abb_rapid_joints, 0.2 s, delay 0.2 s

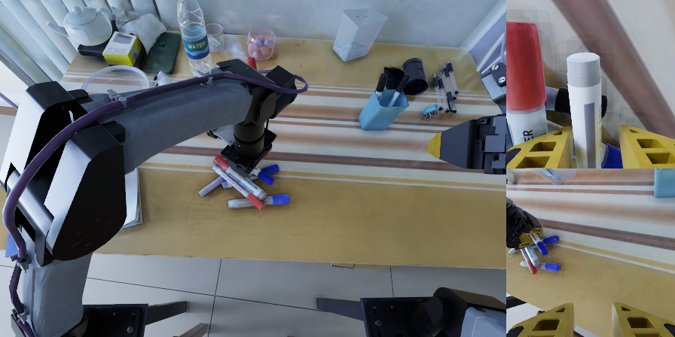R joints -11 62 66 -69 -31 -8, 240 -272 229, 46 43 -78, 16 -90 -41, 22. L joints -43 130 104 -64 0 -94, 319 7 27, 1 -1 -100, 77 -63 1, 28. Camera 56 10 545, 43 -2 -90, -2 -100 1
T_ROB_R: MoveAbsJ [-11.0,62.5,66.4,-69.1,-30.8,-7.7], vmax, fine, tool0;
T_ROB_R: g_MoveTo 21.7;
T_ROB_L: MoveAbsJ [-43.1,129.8,104.5,-64.0,0.0,-94.2], vmax, fine, tool0;
T_ROB_L: g_MoveTo 27.8;

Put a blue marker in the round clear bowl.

T_ROB_R: g_MoveTo 20.4;
T_ROB_L: MoveAbsJ [-43.1,129.7,104.3,-64.1,0.2,-94.1], vmax, fine, tool0;
T_ROB_L: g_MoveTo 0.0;
